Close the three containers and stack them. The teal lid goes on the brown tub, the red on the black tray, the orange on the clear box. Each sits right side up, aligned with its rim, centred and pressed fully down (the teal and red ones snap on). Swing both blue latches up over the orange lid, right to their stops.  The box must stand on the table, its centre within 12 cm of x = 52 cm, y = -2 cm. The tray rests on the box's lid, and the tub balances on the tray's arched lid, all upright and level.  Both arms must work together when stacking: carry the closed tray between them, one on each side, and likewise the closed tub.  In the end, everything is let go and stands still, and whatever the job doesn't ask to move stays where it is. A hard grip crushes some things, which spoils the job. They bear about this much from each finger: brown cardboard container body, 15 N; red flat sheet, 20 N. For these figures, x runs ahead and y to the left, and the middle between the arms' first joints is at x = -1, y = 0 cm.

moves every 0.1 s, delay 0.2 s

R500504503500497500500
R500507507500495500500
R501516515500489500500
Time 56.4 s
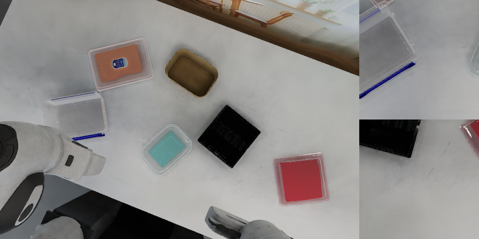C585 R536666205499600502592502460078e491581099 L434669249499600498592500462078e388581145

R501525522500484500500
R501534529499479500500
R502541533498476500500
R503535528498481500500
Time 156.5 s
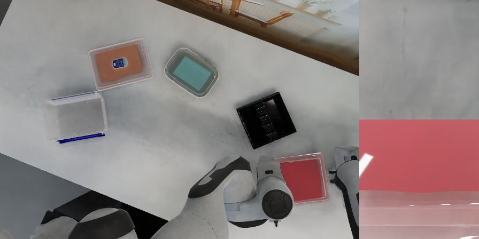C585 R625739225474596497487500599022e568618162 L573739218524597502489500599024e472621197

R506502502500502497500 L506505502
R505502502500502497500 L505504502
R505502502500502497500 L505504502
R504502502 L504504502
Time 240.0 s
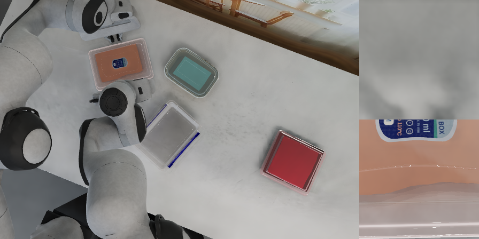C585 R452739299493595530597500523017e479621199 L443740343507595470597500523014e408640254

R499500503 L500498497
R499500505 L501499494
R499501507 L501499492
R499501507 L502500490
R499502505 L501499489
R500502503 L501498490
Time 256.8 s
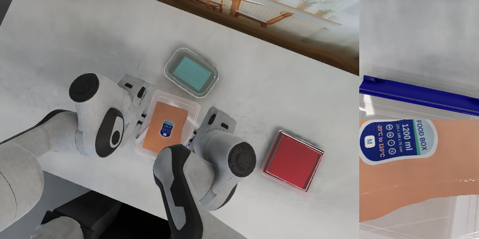C585 R509711257470594519547497588017e520584165 L470711270528595486548499588014e412582207

R489503494 L513497497
R489503494 L513497497
R490503494 L513497497
R490503494 L513497497
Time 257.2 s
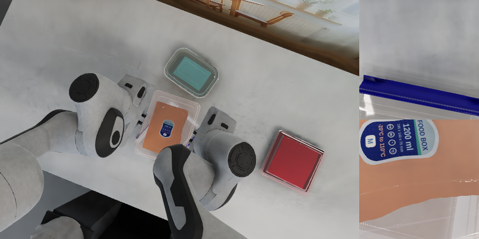C585 R509711257470594519546497589017e520584165 L470711270528595486547499588014e412582207

R490502494 L513497497
R490502495 L513498497
R490502495 L513498497
R490502495 L512498497
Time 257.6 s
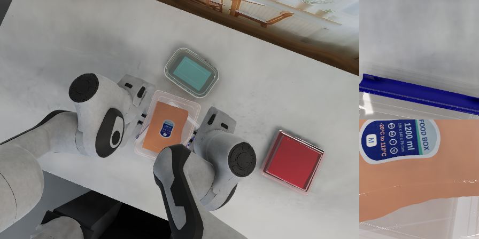C585 R509711257470594518546497589017e520584166 L471711270529595486547499588014e412582207

R490502495 L512498497
R490502495 L512498497
R490502495 L512498497
R490502495 L512498497
R490502495 L512498497
R490502495 L512498497
R489503495 L513499496
R488504494 L513500495
R488507493 L513503494
R487509492 L513506492
R487512491 L512509491
R487513490 L513511491
R488514490 L513513491
R488515490 L514515491
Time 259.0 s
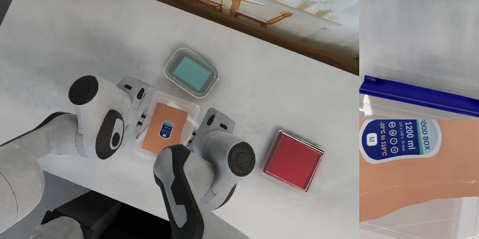C585 R508713256469593517545499589017e521585167 L470712269528595487546499589014e412582207

R489515490 L514516491498500498500
R489515490 L514517491498500497500
R489512492 L515514493498500497500
R489511492 L515513494498501497500
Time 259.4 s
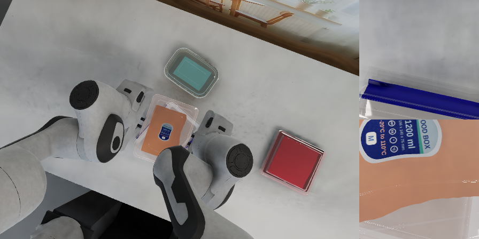C585 R507717254468593517545499589017e522586168 L469715268528595487546499589014e412582208

R489510492 L515513494498501497500
R490509492 L515512494498502497500
R490509492 L514512494498502497500
R490509492 L514512494499502497500
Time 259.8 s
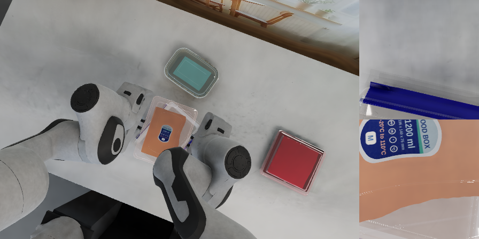C585 R507719254468593517545500589017e524587170 L469717267528595487545499589014e412583210

R491507492 L514511495499502497500
R491505493 L514509496499502497500
R491504494 L514507496498502497500
R491502494 L515506497498502497500
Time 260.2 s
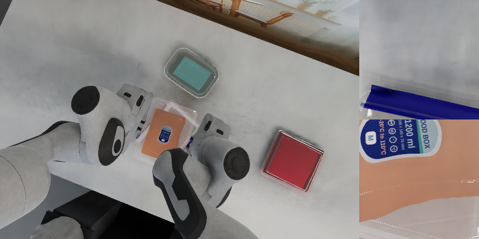C585 R507721253468593517545500589017e524588170 L469719266528595487545499589014e412584211

R491502494 L515505497498502497500
R491502495 L515505497498502497500
R491502495 L515505497498502497500
R491502494 L515505497498502497500
R491502494 L515505497498502497500
R491502494 L515505497498502497500
R491502495 L515505497498502497500
R491502495 L515505497498502497500
R491502495 L515505497498502497500
R491501494500501498500 L515505498498503497500
R490501493 L516505499498504497500
R490501492500503498500 L516505499498505497500
R489500491500504498500 L517505500498506498500
R488500490500506498500 L518505502498507498500
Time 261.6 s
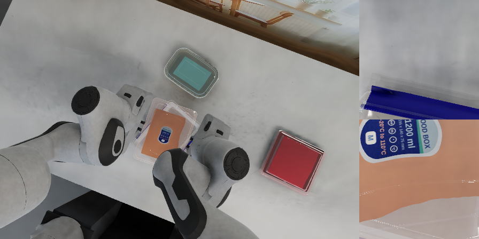C585 R507721253468593517545499589017e524588171 L469719266528595487545499589014e412584211

R488500490499507498500 L518505503498507498500
R487499490499508498500 L518505505498508498500
R486498490499508498500 L517506505497508498500
R486497490500508498500 L518506505497509498500
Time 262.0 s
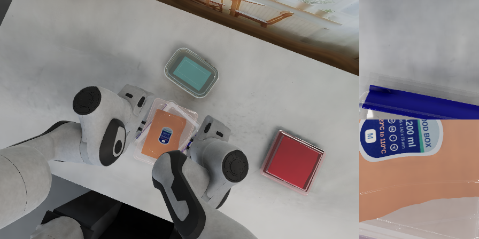C585 R507722252470594517548499588017e524588171 L469719266528595487548498588014e412584211

R486496489500508498500 L518507505496509498500
R486496487499508498500 L518507504496509498500
R485496487499508498500 L518507504495509498500
R484496486499508498500 L518507503495509498500
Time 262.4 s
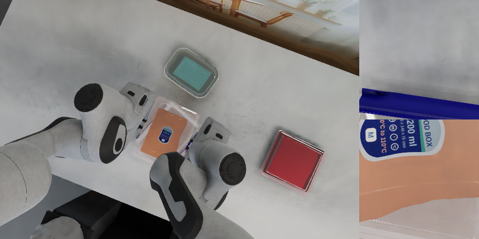C585 R506722251471594519552499585017e523588171 L470718268527595487552497585014e412584212

R484496487499509498500 L518507503496509498500
R484496487499508498500 L518507503496509498500
R485495487499508498500 L518508502496509498500
R485495488499508498500 L518508502495509498500
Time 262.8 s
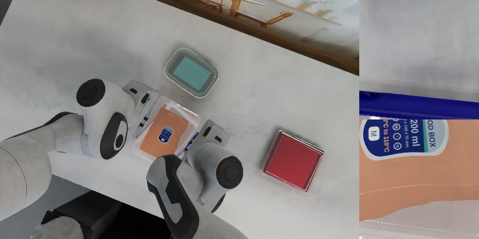C585 R505722250472594520556499583017e522587170 L471718269527595486556496582014e412585213

R485495488500508498500 L518508501495509499500
R486495489500508498500 L517508501495509499500
R486495489500508498500 L517508501495509499500
R486494490500508498500 L516509500495509499500
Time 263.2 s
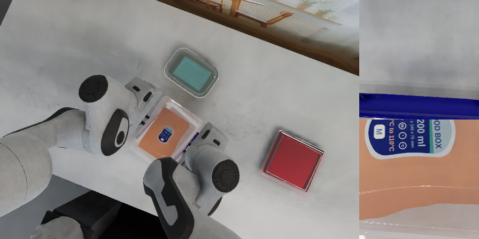C585 R504722248474594520560500580017e521587170 L472718271526595484560496580014e412586214

R486494490500508498500 L516509500495509499500
R487494491500507499500 L515509499495507499500
R487494492500505499500 L514509498496506499500
R488494493500504499500 L514509497496505499500
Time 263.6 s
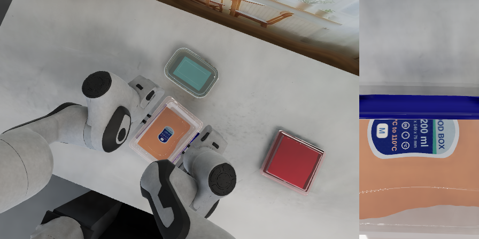C585 R504722247475595521564500577017e520587170 L473718272526595483564497576014e412586215

R488494494500503498500 L513508497496504499500
R488494494500503498500 L513508497496504499500
R488494495501503498500 L513508498496503499500
R489494495501503498500 L513508497496503499500
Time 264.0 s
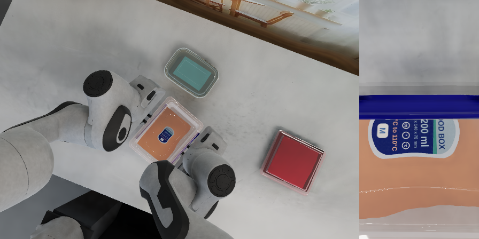C585 R503722247475595521565500576017e520586170 L473718272525595482565497576014e412586216

R489494495 L513508497496503499500
R489494495 L513508497496503499500
R489493495 L513508498496503499500
R489493496 L513507498496503499500
R489493496 L513507498496503499500
R489493496 L513507498496503499500
R489493496 L513507498496503499500
R489493496 L513507498496503499500
R489493496 L513509498496503499500
R489493495 L513511498496503499500
R489493495501503499500 L513512498496503499500
R489492495501503499500 L513514498496504499500
R489492496501503499500 L514515499496504499500
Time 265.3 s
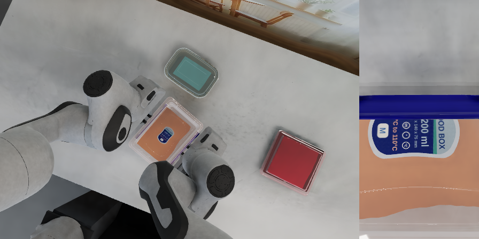C585 R503723246475595521565500576017e519586170 L473719271525595482565497576014e412587216

R490492496501503498500 L514515499496504499500
R490491497501503498500 L515515499496503499500
R490491496501503498500 L515515499497503499500
R490491497501503498500 L515513499497503499500
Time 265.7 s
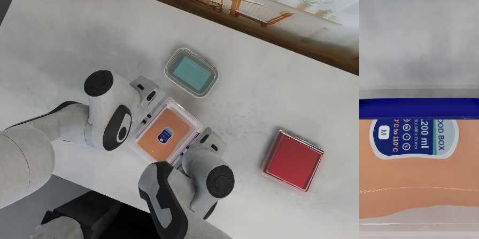C585 R503723246475595521566501576017e519586170 L473720271525595481566498575014e412587217

R490491497501502498500 L515512499497503499500
R490491497501502498500 L515511499497503499500
R490491497501502498500 L515510499498503499500
R490491497501502498500 L515509499498503499500
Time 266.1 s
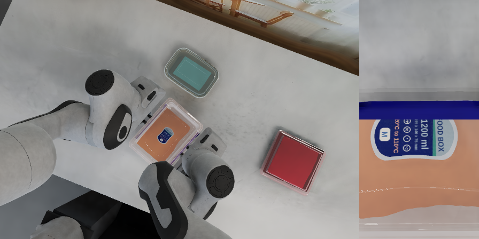C585 R503723246475595521566501575017e519586170 L473721272525595480566498575014e413588218

R490491497501502498500 L514509499498503499500
R490491497501502498500 L514509498498503499500
R490491497501502498500 L514509498498503499500
R490491497501502498500 L514509498498503499500
R490491497501502498500 L514509498498503499500
R490491497501502498500 L514509498498503499500
R490491497501502498500 L514509498498503499500
R490491497501502498500 L514509498498503499500
R490492497501502498500 L514511499498503499500
R490493497501502498500 L514513499497503499500
R490495497501502498500 L514515499497503499500
R491496497501502498500 L515517499498503499500
R491498497501502498500 L515517500498502499500
R491500497501502498500 L515517500498502498500
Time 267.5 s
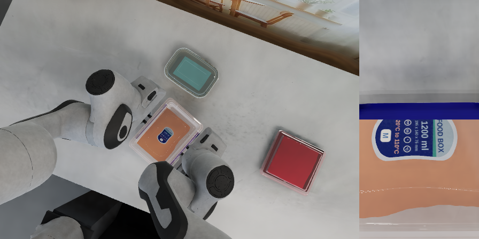C585 R503723246475595521566501575017e519586170 L473722272525595480566499575014e413589219

R491502497 L514516500498502499500
R491504498 L514515500498503499500
R490505498 L514515500498503499500
R491506498 L514514501498503499500
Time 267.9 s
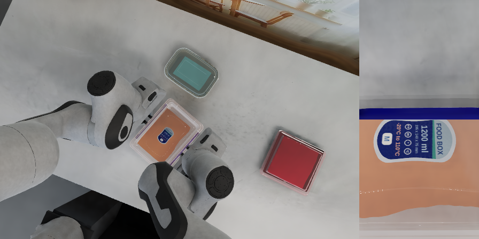C585 R503723246476595521566500575017e519587170 L473725271525595480566498575014e413590221

R491504498 L514513501498502499500
R491502498 L514512501498502499500
R491501498 L513512500498502499500
R491500499 L513512500498502499500
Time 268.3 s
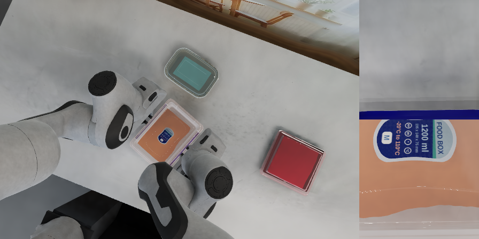C585 R503724246476595521566500575017e520587171 L473725271525595480567498575014e413590221

R491500499 L513512500498502499500
R491500499 L513512500498502499500
R491500499 L513512500498502499500
R491500499 L513512500498502499500
R491500499 L513512500498502499500
R491500499 L513512500498502499500
R491500499 L513512500498502499500
R491500499 L513512500498502499500
R491500499 L513512500498502499500
R491500499 L513512500498502499500
R491500499 L513512500498502499500
R494500495 L511510502498502499500
R497500492 L508507504498502499500
R500499488 L506504507498502499500
R503499484 L503501509498502499500
R507498481 L500498512498502499500
R510498478 L496496515498502499500
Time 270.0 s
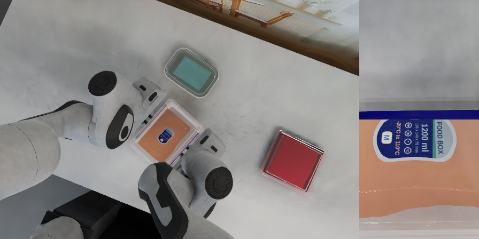C585 R503724246476595522566500575017e521587171 L473725272525595480567498575014e413590221

R511499479 L496496515
R511500480 L495497514
R510496481500501497500 L494492513
R509492481500501497500 L493487512
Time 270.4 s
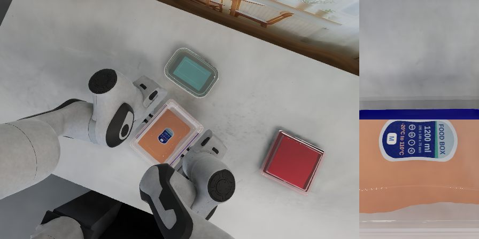C585 R504723245475594522566500575017e522587169 L474724273525595479567499574014e413590221

R509483480499501497500 L493478512
R511476479499501497500 L494470509
R511467478501501499500 L496462507497501496500
R511460477503501502500 L497456506494500493500
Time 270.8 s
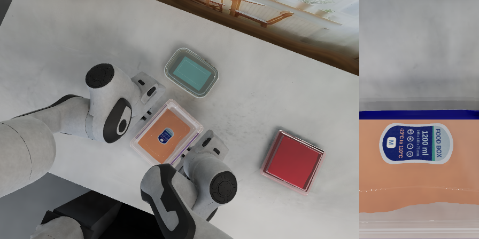C585 R504721245474594524566500575017e522585166 L472720275525594478568499574014e412589219

R512465476507501506495 L497461505490500488500
R513474476510500509495 L496469506487500484500
R514487477512500511500 L496481507485500482496
R513495479513500513500 L497490508483500480500
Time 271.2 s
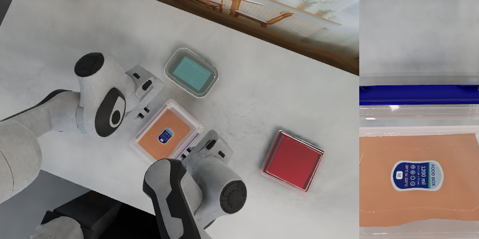C585 R503709244465588531567500574008e517580158 L472709275532590471568500574014e409585214

R512501483514500514500 L499497509483499480500
R511503485514501514500 L502501510483499479500
R510506486514501514496 L504505511483499479500
R509509485513501514500 L505507511483499479500
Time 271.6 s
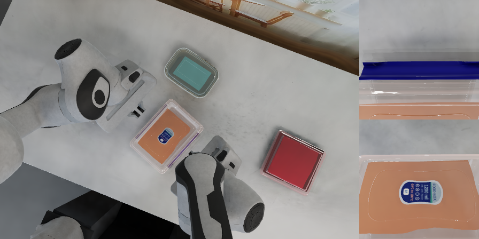C585 R505706243451576543566499575011e515579153 L470705274545579458568500574009e405586217

R507514484512501514500 L505509512484499479500
R506517483512501515505 L505510512484499479500
R505522483511501514496 L505513512486499480495
R503524484509502513500 L505515512487498483495
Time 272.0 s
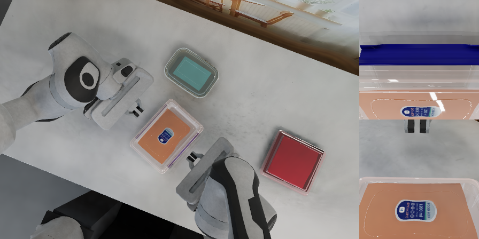C585 R506706243441561553566497575003e522580154 L469707274557563447568501573009e400592224

R502524485507502511500 L505516512489498485500
R500519487504502508500 L504512511492498489500
R500517489502502505500 L504511511495499491500
R500515490501502503506 L503510510497499493500
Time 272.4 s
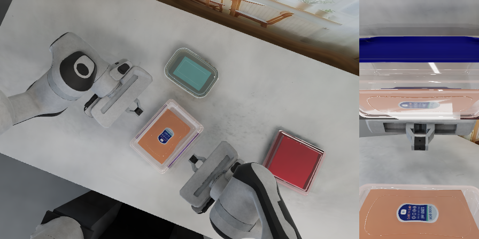C585 R507710242435548558566498575000e534585155 L470710275564550441568500574000e396598231

R501515490 L502510510497499494500
R501516489 L501511509497499495500
R500515489 L501510508497499496500
R499513488 L500509508498499496500
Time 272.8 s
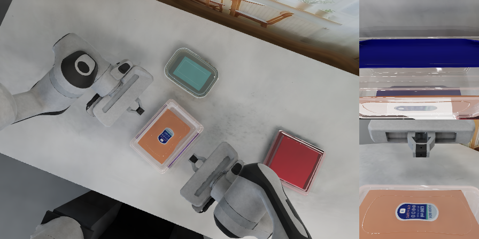C585 R507713242433545560566498575000e541588156 L471712275565547440568500574000e394601234

R499511488 L499507508498499496500
R499510488 L499506508499499497500
R499509488497501499500 L498505508499499497500
R499509488497501499500 L498505508499499497500
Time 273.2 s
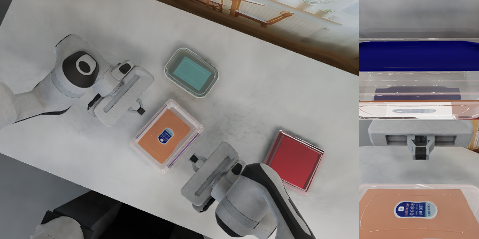C585 R508713242433543560566498575000e543589156 L471713275566546440568500574000e394603236

R499510488497501499500 L498505508499499497500
R499510487497501499500 L498505508499499497500
R499510487497501499500 L498505508499499497500
R499509487497501498500 L498505508499499497500
R499509487497501498500 L498504507499499498500
R499509487497501498500 L499504505
R499509487497501498500 L500502502
R499509487497501498500
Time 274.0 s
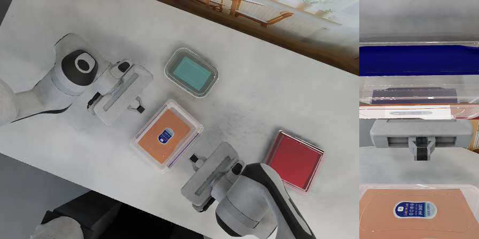C585 R508714243433543560566498575000e543590157 L470714277567544441567499574000e393604237

R499509487497501498500
R499508488497501498500
R499506489
R500504492
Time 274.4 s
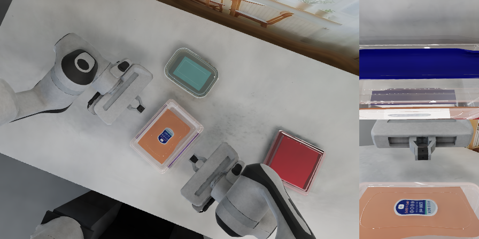C585 R507715241434544560567499574000e543590157 L470715277567544440567499575000e393605237

R500502495
R501501496
R501501496
R501501496
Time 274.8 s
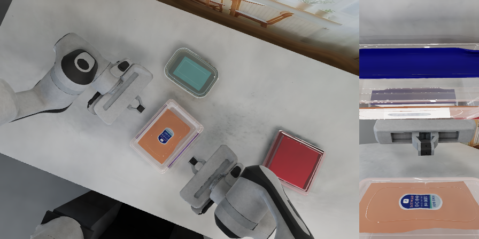C585 R507716240434545560567499574000e543590157 L470714277567544440567499574000e393605237

R501501496
R501501496
R500501496
R500500497
R500499498
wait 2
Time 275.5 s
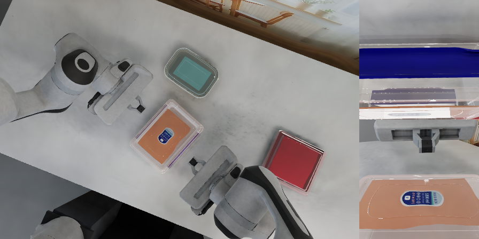C585 R507716240434545560567499574000e543590157 L471714277567544440567499574000e393605237

hold
hold
R500504499501500501500 L498505500499500500500
R500509500 L498511500498500499500
R501520501503500504500 L495523499497500498500
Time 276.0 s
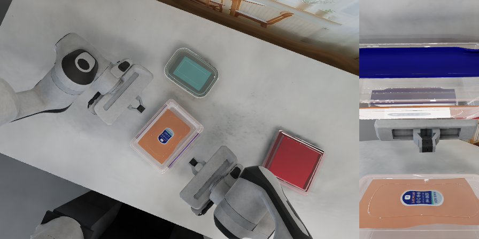C585 R507716239434546560567499574000e543590157 L471714277567544440567498574000e393605238

R501530503504500506500 L494536498495500497500
R500537506506500509500 L494545498494501495500
R500541510507500510500 L496550499494501494500
R498540512508500511500 L499547499494501494500
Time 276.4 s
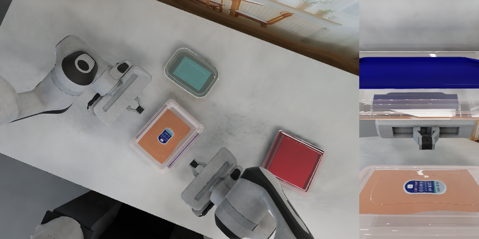C585 R508721238434545560567498574000e547594160 L469720276568541440566500575000e392609240

R497538512507499510500 L501542500495502494500
R496535512507499510500 L503537500495502495500
R495530512507499508500 L504531501496502495500
R495523511506499507500 L504524501497502496500
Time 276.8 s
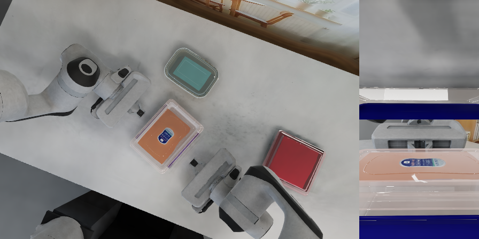C585 R508731239432539563568499574000e557604164 L468731275571534438566501575000e391618246

R493516512505498506500 L505518499499502497500
R492511513504498505500 L506514497
R493507512504498504500 L504510497
R493506511503498503500 L505509496
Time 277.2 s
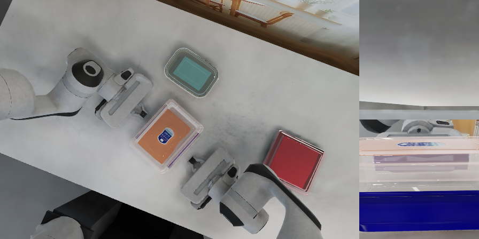C585 R507736240431535564568500573000e562611167 L470736275572530437566501575000e390624249

R493505511503499503500 L506508495
R494505510503499503500 L505508496
R493506510502500503500 L506509494
R493506511502500503500 L507509494
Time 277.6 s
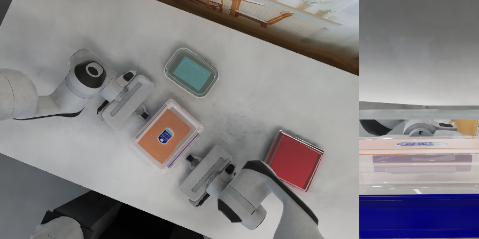C585 R505737242430534563567499574000e562613168 L471736274571530436567501575000e391625249

R494506510502500503500 L506509494
R496506509502501503500 L505509495
R498505508502501502500 L504508497
R499505507502501502500 L503507498
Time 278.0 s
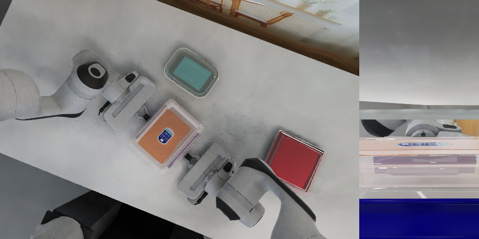C585 R503737243429533562566499575000e562614169 L472737273570530435567501574000e392625249

R499505506 L503507498
R499505506502501502500 L503507498
R499505506501501502500 L503507498
R499505506501501503500 L503507498
R499505506501501503500 L503507498
R499505506501501503500 L502506497
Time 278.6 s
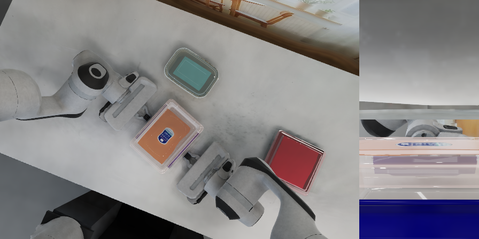C585 R503737243429533562566499575000e562614170 L473737273570530436567501574000e392625249

R499505506501501503500 L501504497
R499505506501501502500 L499502498
R499505506 L498500499
R499504504 L498500500
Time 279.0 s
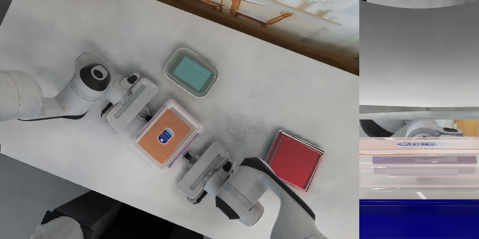C585 R503737244429533563566499575000e562615170 L474739272571530436567500574000e392626250

R500502503 L498499500
R500502502 L498499499
L498499499
L498500499
